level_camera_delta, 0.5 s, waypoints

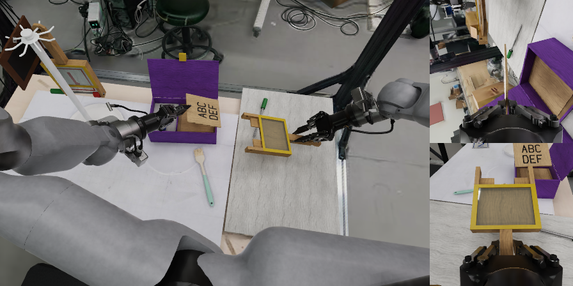R 249 776 428, -76 65 -4, -5 0 100, 22. L -80 708 498, 70 35 63, -42 91 -3, 4. Camera 872, 0 88 47, 100 0 0

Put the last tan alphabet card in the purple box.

R500500500500500500478 L472534532500502504496
